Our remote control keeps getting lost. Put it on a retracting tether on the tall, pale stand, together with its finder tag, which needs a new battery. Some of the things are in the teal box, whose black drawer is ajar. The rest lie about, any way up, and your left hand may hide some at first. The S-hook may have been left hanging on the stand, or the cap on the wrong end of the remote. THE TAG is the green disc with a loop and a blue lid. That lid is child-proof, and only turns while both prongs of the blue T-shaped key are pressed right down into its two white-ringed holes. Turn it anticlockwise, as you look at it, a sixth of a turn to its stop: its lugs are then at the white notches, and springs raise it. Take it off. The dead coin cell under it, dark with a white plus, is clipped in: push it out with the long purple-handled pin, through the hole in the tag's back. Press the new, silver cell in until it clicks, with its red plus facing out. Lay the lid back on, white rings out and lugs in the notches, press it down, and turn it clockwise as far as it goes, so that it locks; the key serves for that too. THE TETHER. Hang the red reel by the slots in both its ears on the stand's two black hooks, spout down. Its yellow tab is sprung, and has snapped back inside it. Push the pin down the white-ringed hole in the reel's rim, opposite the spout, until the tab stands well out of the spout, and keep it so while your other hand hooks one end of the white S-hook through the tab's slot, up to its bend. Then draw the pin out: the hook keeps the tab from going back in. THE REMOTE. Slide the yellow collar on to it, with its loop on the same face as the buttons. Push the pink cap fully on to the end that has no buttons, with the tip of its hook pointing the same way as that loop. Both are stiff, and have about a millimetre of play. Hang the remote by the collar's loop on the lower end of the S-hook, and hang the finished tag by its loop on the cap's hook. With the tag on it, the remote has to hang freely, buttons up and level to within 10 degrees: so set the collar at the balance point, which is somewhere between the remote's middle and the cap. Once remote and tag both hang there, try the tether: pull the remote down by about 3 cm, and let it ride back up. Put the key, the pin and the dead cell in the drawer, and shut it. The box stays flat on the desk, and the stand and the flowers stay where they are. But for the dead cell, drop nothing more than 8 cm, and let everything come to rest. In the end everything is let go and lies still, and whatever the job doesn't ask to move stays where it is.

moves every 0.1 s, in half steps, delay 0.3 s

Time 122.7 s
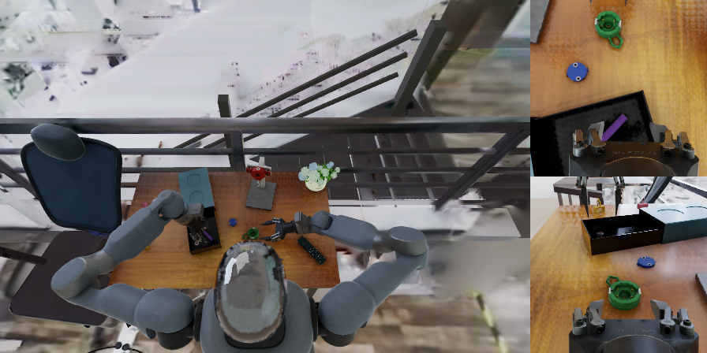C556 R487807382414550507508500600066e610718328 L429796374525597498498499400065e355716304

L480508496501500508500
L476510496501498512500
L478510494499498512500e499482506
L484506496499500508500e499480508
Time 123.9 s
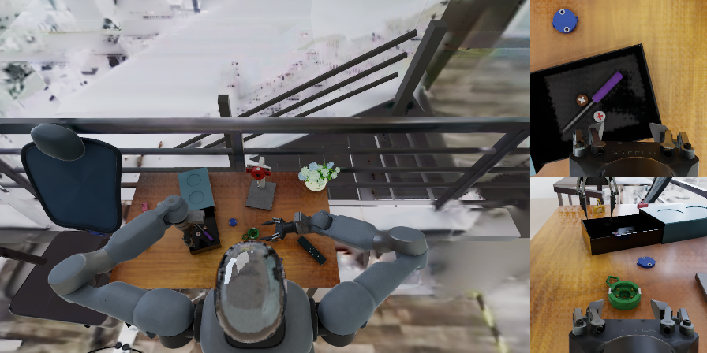C556 R487807382414550507508500600066e610718328 L415802372502600500499500400065e354712305

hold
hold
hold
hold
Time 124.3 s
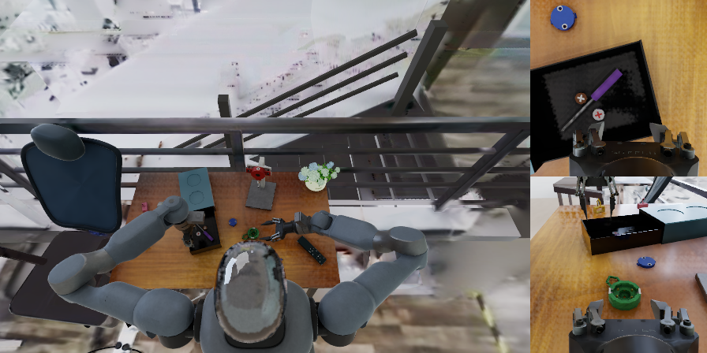C556 R487807382414550507508500600066e610718328 L414802371501600499499499400065e354712305

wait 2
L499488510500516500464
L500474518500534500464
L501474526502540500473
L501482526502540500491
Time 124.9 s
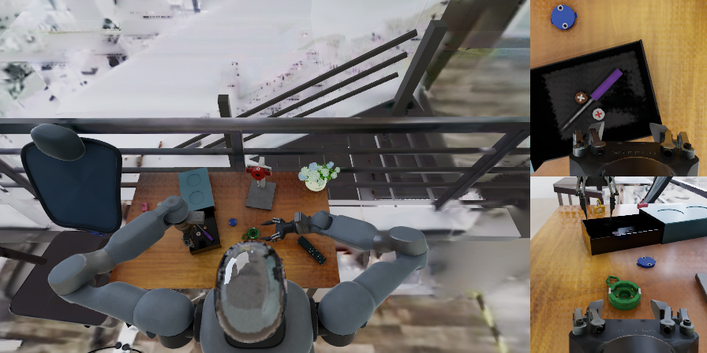C556 R487807382414550507508500600066e610718328 L414802371501600499497499400061e355712305

L502492522500538500500
L502498524500538500500e508484525
L502506522500540502500e508482525
L500508524502536502500
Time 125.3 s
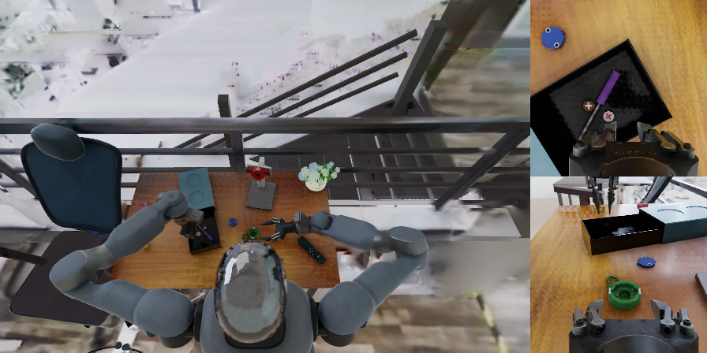C556 R487807382414550507508500600066e610718328 L414798375501600499473500404030e355711307

L500508516500522500500
L499510510500514500500
L501510508500514500500
L503510506500514500500e503484512
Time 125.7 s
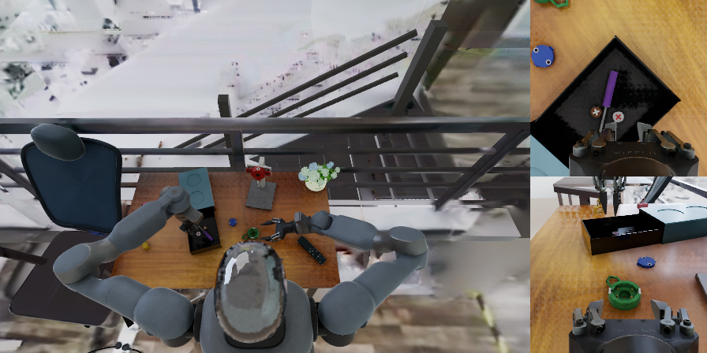C556 R487807382414550507508500600066e610718328 L414799380500600499446499416030e357709312

L503510508500514500500e503480512
L501508508500514500500
L501508510500512498500
L501508506500508500500
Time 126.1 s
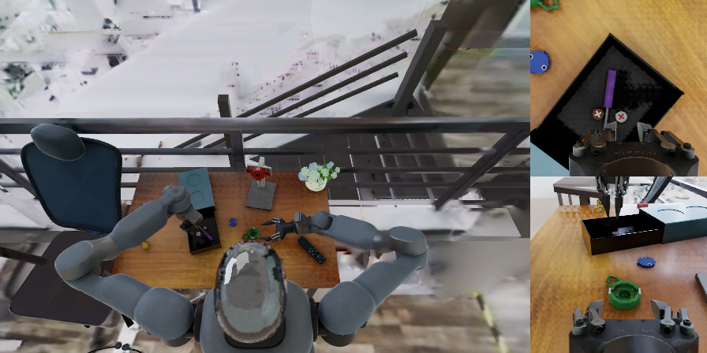C556 R487807382414550507508500600066e610718328 L415801381499600499438499421030e357708314

L502504502
Le500488502
Le500488502
hold
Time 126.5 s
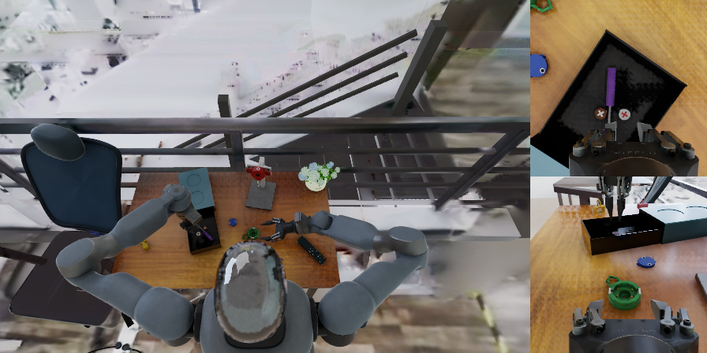C556 R487807382414550507508500600066e610718328 L415802383499600500433499426030e358707315

hold
hold
hold
hold
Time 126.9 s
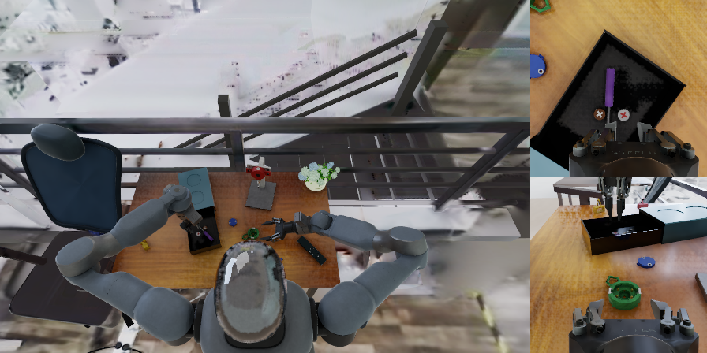C556 R487807382414550507508500600066e610719329 L415802383499600499433499426030e358706316

hold
R484508500 L502516500
R474516501498502500500 L504528500
R470516497 L500532496
R478512500 L498526498
R482510502 L498520500
R484508502 L498516500e502490504
R490506501 L496512500e502486504
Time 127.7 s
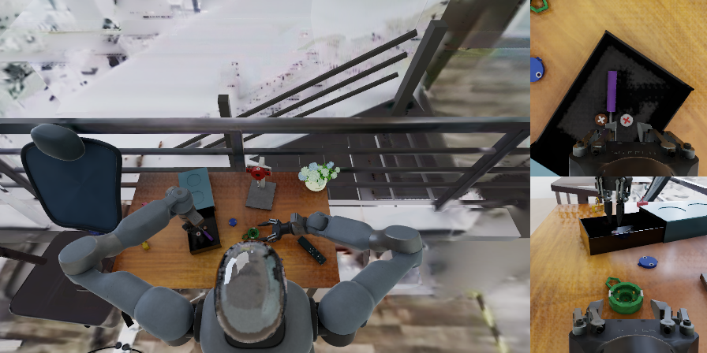C556 R483810382414551507509501600066e608721331 L416807383500600500432499426030e359707317

R490504501 L496508502
R490506503 L498510504
R488506501 L496512502
R488506501 L496514500
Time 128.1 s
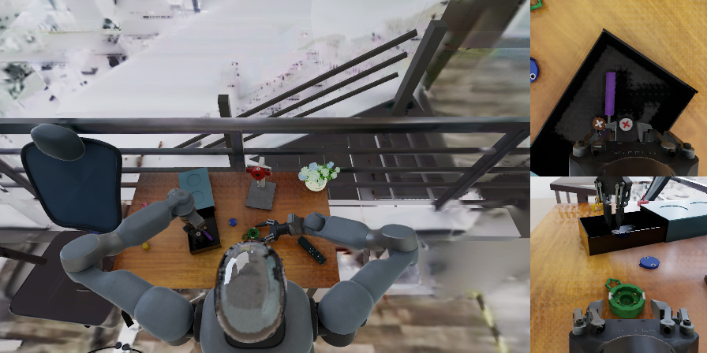C556 R480811382414551507509501600066e606722332 L416810382500600499432499426030e359706318

R492502501 L496510500
Re500510496 L496506500
Re503508494 L496502502
L496502502
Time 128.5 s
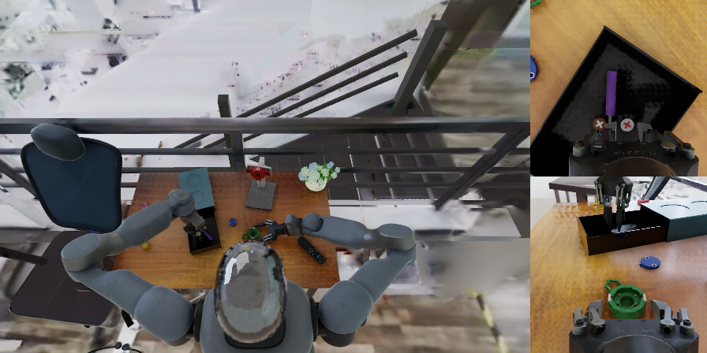C556 R478812382414551507509501600066e605723333 L416812383500600499432499426030e360706318

hold
hold
hold
hold
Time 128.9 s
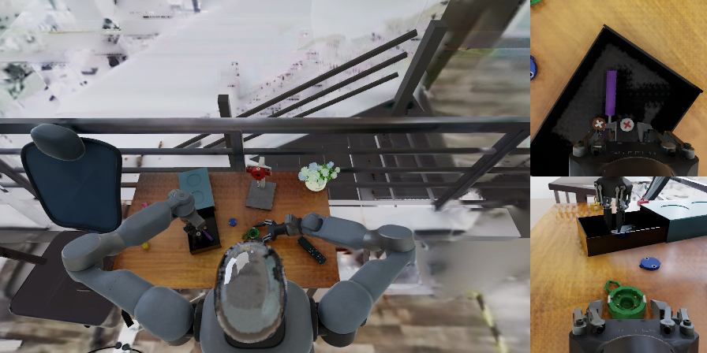C556 R478812382414551507509501600066e605724333 L416812383500600499433499426030e360706319

R500500500500500500460 L500500500500500500470
R500500500500500500460 L500500500500500500470
R500500500500500500460 L500500500500500500481
R500500500500500500460 L500500500500500500482
R500500500500500500460 L500500500500500500482
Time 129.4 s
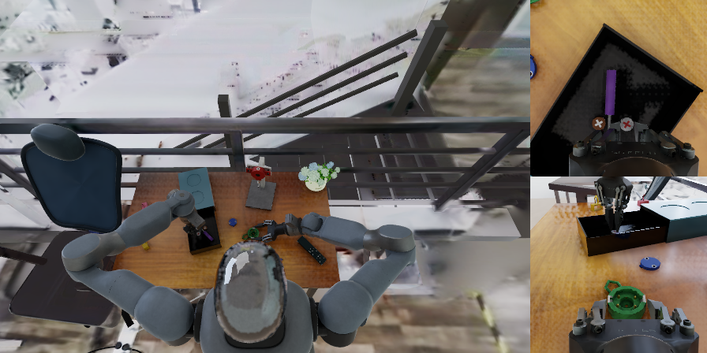C556 R478812382414551507509501600056e605724333 L416812383499600499433499426020e360706319

R500500500500500500460 L500500500500500500482
hold
hold
hold
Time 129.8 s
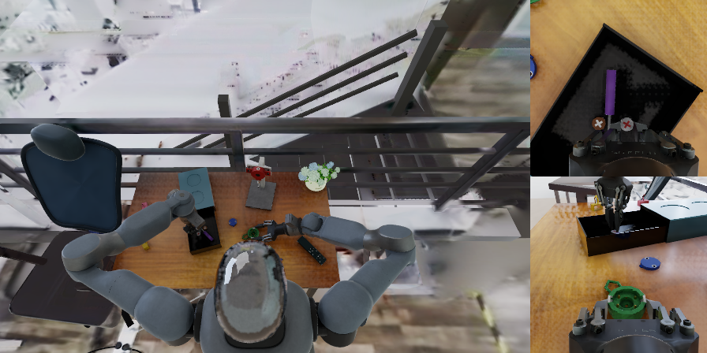C556 R478812382414551507509501600052e605724333 L416812383499600499433499426019e360706318

hold
L500464500
L500426500
L525416506502512498490
L552432503502524498490
L570458499500530498490
L574474499502532498490
L553486497500524500490
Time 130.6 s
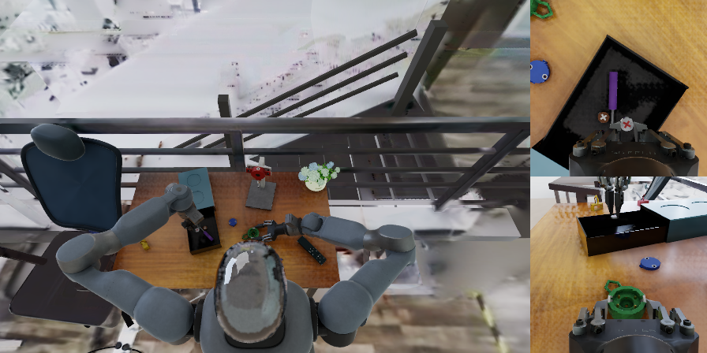C556 R478812382414551507509501600052e605724333 L418800383499600499429499429019e359703318

L552488499500524500490e524474539
L564490500500528500490e532470547
L550492501500522500490
L550496499500524500490
